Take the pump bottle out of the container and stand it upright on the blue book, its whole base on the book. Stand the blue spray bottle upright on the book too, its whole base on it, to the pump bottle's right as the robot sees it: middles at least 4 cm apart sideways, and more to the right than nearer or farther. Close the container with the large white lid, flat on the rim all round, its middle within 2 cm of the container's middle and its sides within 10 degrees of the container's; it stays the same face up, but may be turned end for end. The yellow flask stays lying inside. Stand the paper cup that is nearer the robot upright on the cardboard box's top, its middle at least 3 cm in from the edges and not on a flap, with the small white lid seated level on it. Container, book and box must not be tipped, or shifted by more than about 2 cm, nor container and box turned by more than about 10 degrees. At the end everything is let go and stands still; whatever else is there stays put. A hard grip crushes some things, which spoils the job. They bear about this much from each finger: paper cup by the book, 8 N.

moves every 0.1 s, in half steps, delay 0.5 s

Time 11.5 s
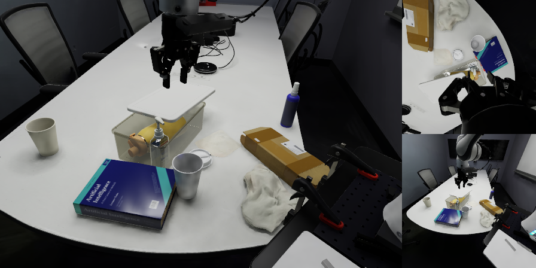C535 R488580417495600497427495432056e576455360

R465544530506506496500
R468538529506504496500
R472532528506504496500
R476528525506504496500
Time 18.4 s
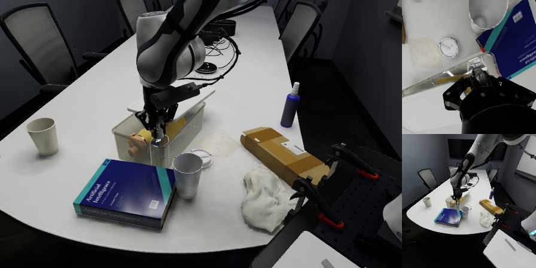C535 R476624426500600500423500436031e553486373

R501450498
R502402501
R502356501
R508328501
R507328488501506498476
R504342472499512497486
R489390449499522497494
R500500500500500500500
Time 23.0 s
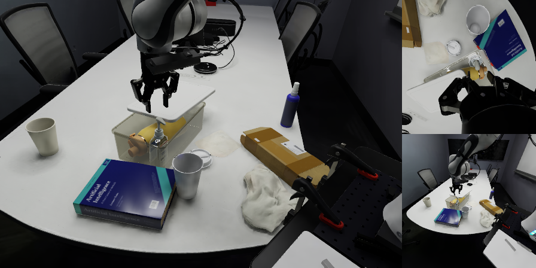C535 R476603427500600500419500441056e559475369

R501492498
R501494498
hold
hold
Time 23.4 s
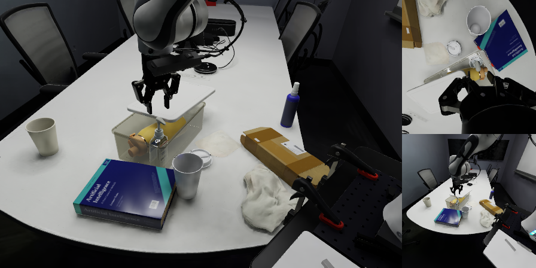C535 R477603427500600500419500441056e559474369

hold
hold
hold
hold
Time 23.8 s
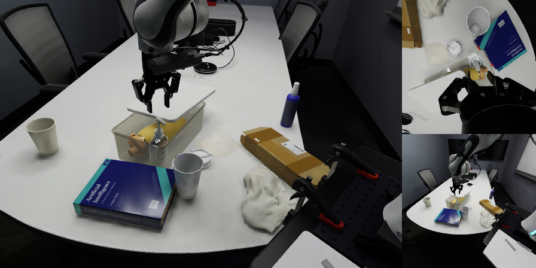C535 R477602427500600500419500441056e559474369

R499532497
R498562495
R495584492
R491578496
R489576500
R487564506
R486556510
R483548511
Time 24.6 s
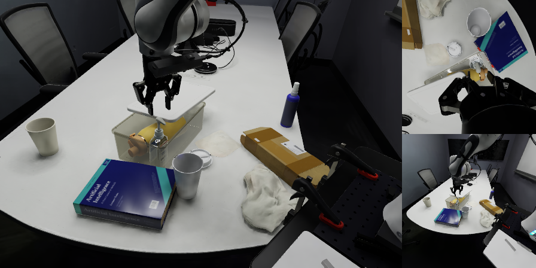C535 R478606426501600500419500441056e558475369

R481542512
R481538512
R481534512
R481534512
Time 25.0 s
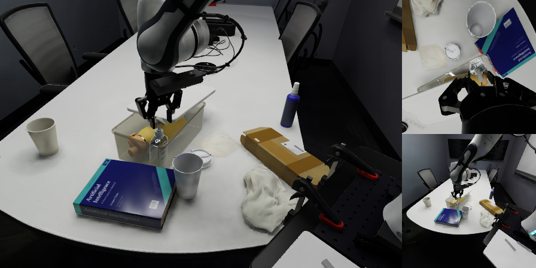C535 R479616424501600500419501441056e556480370

R481534512
R481534510
R483528511
R483522511
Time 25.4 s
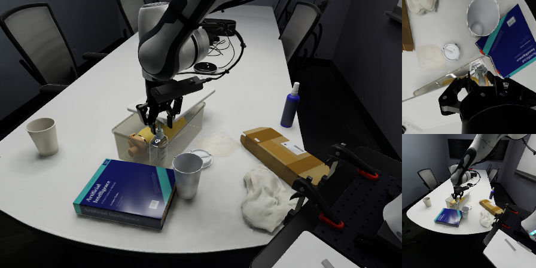C535 R479620424501600500420501441056e554482371

R483516511
R481514510
R481514510
R484514509
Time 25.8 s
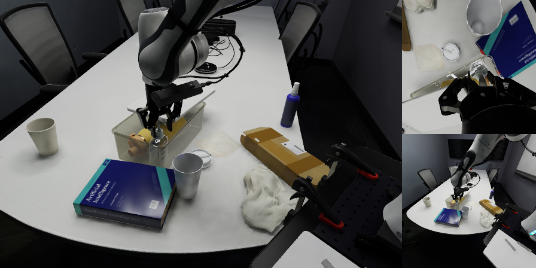C535 R479623424501600500420501441056e554484371

R489512507
R494508504
hold
hold
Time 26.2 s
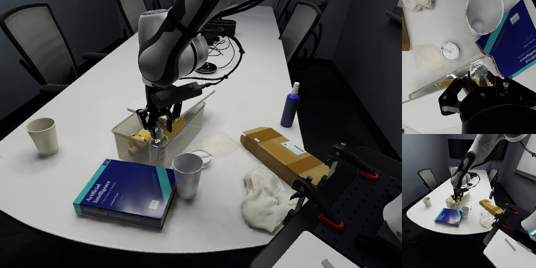C535 R478623425501600500419501441056e553485372

R503494499
R503496499
R503496497
R503496497
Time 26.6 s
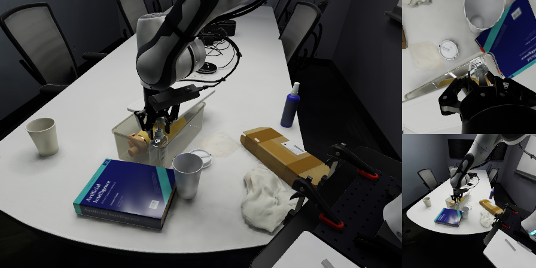C535 R476625426500600500419500441056e552487372

R503496497
R503496497
R503496497
R503496497
R503496497
R503496497
R503496497
R503496497
R504498495
R504498495
R504500495
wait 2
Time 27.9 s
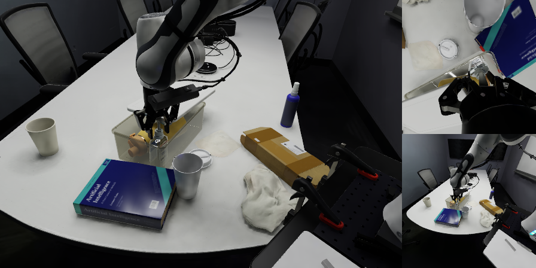C535 R476625426500600500419500441056e552487372

hold
hold
hold
R499498497
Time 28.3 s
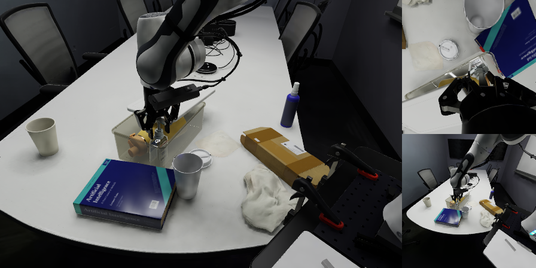C535 R477625426500600500419500441056e552487372

R498498493
R498498493500500500460
R500498494500500500460
R501500498500502500460
R501500498500502500460
R500500500502502501468
R500500500502502501469
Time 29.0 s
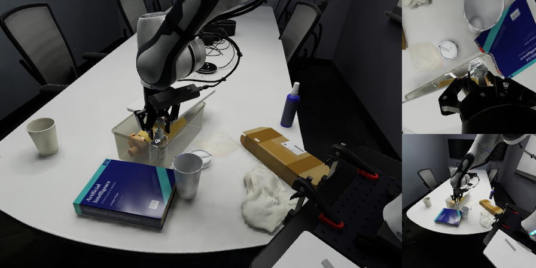C535 R477625425500600500419500441052e553486372

R500500500502502501469
hold
hold
hold
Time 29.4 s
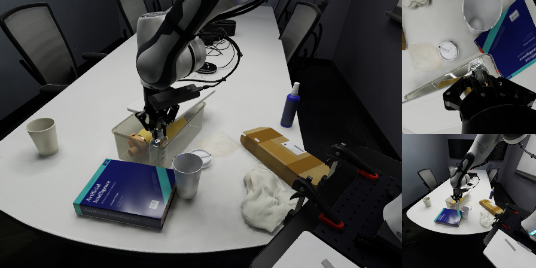C535 R477624425500600500419500441031e553486372

hold
R497452501
R497404501
R500358500
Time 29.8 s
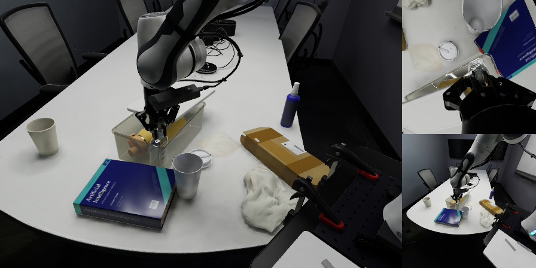C535 R477624424500600500419500442031e553486372

R507328498
R504324484498504495490
R498334471498508495490
R482380452498516495490
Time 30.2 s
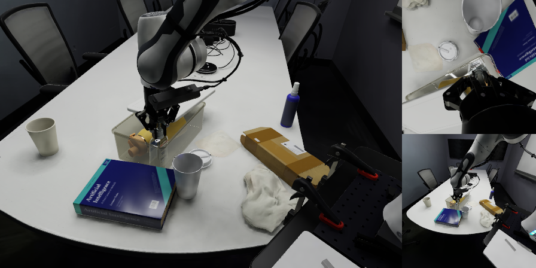C535 R476622425499600500419499442031e554483371

R466422438500524496490
R456456430500528496490
R465480446500524496490
R461496449498526495490
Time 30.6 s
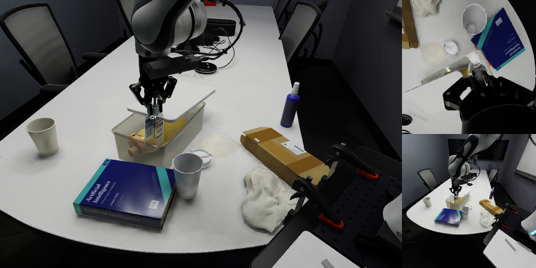C535 R474597424498600501418498443031e559473366

R456502453498530495490
R446506450500534496490
R453506467500524496490
R447516465500526496490
